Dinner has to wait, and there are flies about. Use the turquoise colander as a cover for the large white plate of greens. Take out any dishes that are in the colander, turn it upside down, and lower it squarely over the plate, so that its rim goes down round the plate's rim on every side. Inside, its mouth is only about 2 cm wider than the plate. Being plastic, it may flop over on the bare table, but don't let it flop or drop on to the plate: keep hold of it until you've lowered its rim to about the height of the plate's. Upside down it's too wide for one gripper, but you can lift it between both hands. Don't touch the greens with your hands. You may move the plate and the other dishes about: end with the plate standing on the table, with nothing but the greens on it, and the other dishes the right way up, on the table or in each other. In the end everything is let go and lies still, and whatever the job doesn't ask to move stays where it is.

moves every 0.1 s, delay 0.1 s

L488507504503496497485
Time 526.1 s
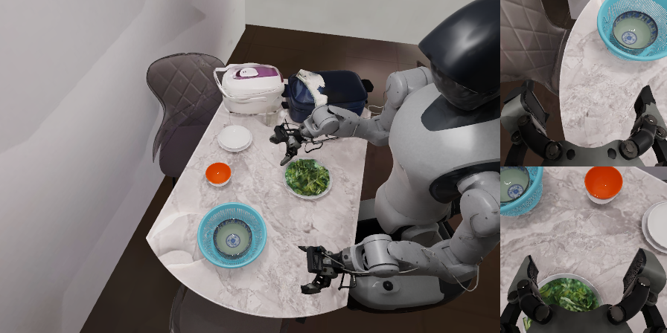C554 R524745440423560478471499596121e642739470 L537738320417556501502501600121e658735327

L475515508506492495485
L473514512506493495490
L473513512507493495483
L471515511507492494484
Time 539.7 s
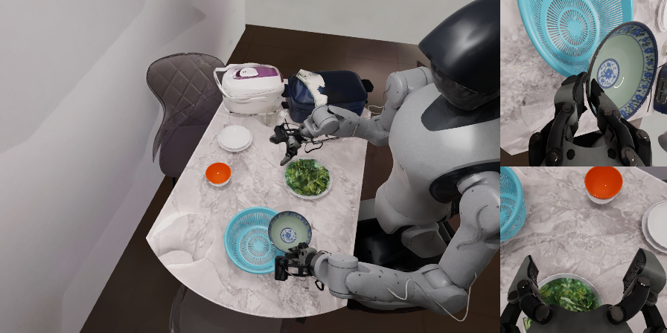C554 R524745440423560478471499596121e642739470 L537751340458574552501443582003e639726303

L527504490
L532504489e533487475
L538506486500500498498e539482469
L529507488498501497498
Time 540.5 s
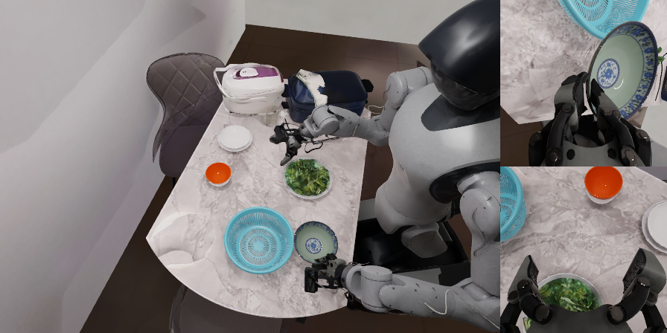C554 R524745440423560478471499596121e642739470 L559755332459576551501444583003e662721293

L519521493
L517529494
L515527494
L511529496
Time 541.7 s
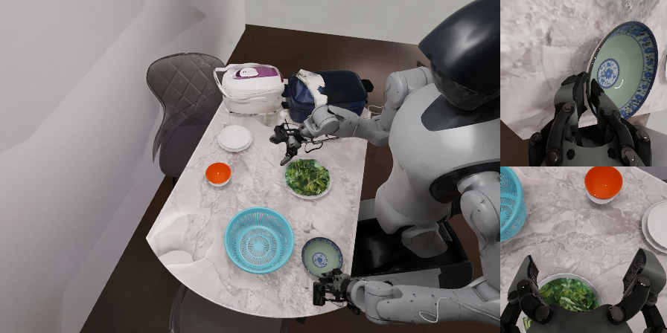C554 R524745440423560478471499596121e642739470 L568782328460577550500445584007e671720294

L501502500500501499525
L503503500500501499507
L503504500
L503504500
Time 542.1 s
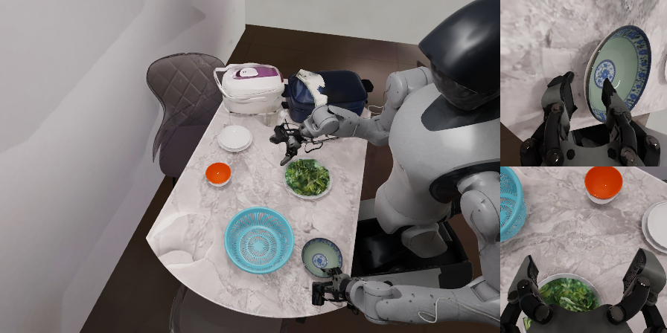C554 R524745440423560478471499596121e642739470 L567782329460576551500445583036e671720294

L503503500
L502493494
L501484488
L498465487
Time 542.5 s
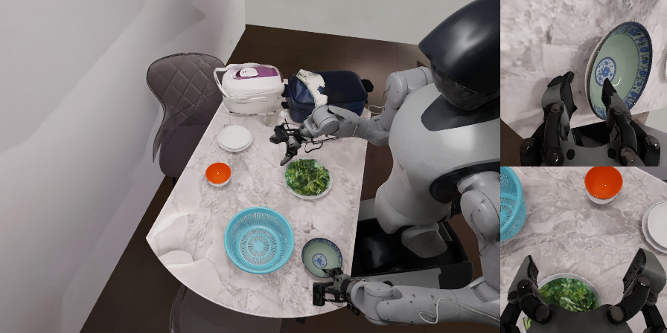C554 R524745440423560478471499596121e642739470 L568781327461577551500445583036e671719294

L498454490
L498468495
L499490497
hold
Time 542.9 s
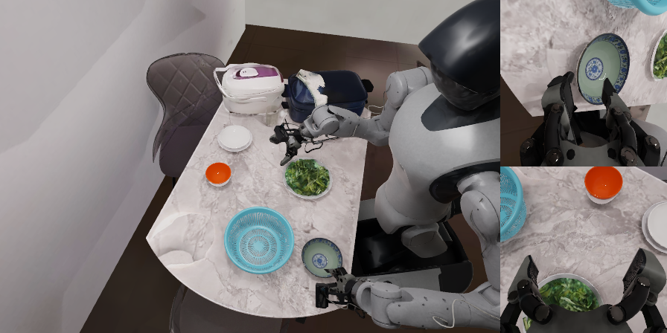C554 R524745440423560478471499596121e642739470 L567768324460577550500445584036e670716290

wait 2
L490489515495502502505
L479477530490504505505
L474473538491506507508
L476480533492505505505
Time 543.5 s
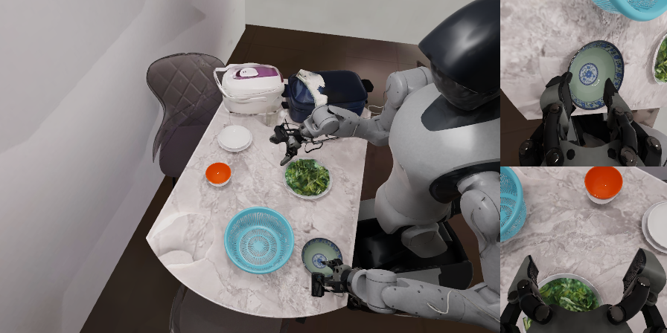C554 R524745440423560478471499596121e642739470 L561763332459580544505454589042e665718290

L479484530493505504500
L478485532492506506500
L477488532490506506500
L480490530491505505500
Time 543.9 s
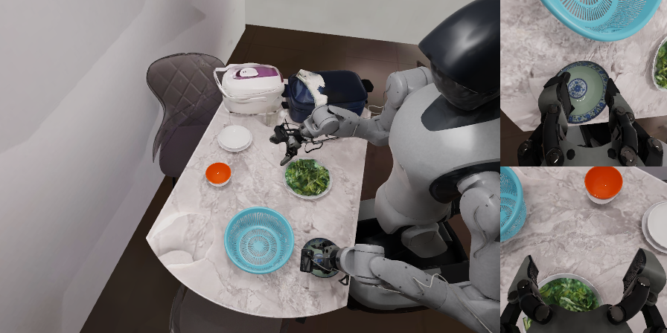C554 R524745440423560478471499596121e642739470 L554759342457583537511464593044e654720290

L479491530491505506500
L478494531490505506500e463499506
L478495532491506505500e461498507
L477496531490506506500
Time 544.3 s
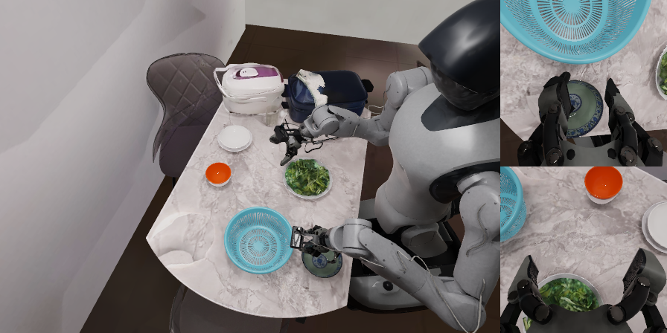C554 R524745440423560478471499596121e642739470 L545757354454584527521480596044e639721295

L477497532490505506500
L478498533490505505500
L478499532490506505500
L477499532489506506500e463492519
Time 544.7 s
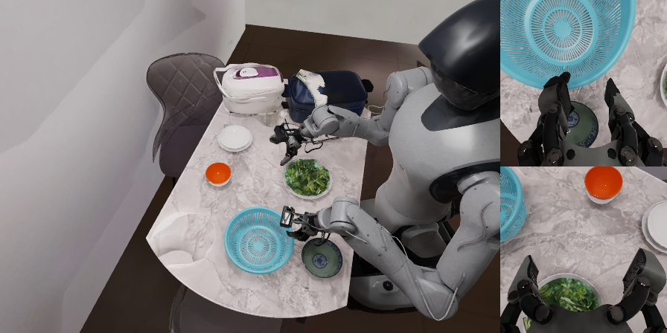C554 R524745440423560478471499596121e642739470 L538757364450584519527494596044e627721300

L480500529490505505500e466490516
L479500528491505505500
L478501529492504505500
L480502529493504504500
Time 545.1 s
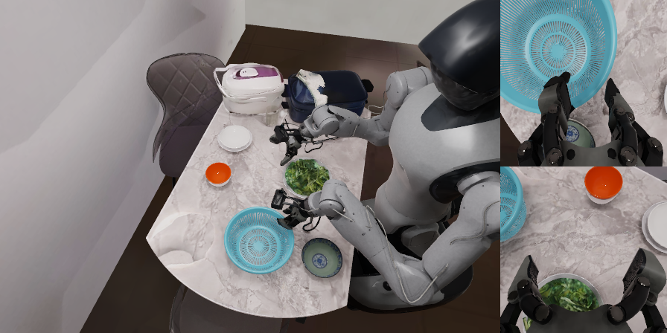C554 R524745440423560478471499596121e642739470 L529759377445583510533511594044e614718309

L487500519496503502500
L489500515496502502500
L488501514495502503500e485491512
L490502516496502503500e485491511
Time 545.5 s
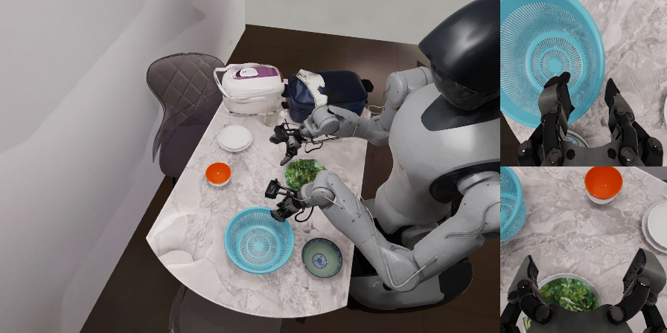C554 R524745440423560478471499596121e642739470 L524760382443582507536517592044e608717316

L491501512496502503500
L493500510497502502500
L493499509
L493499507498501502500
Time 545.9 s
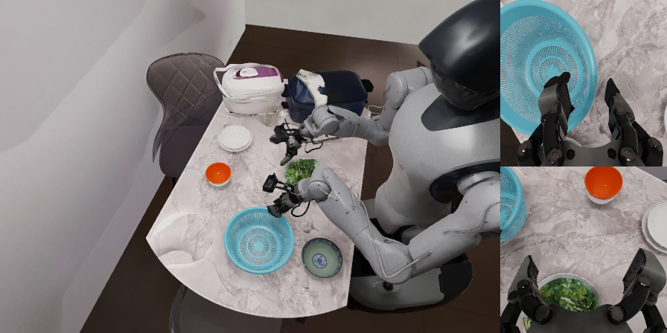C554 R524745440423560478471499596121e642739470 L521761387441581504537522590044e604715320

L494499507498501502500
L495499508498501501500
L494499507498501501500e491493505
L496498505e493493502
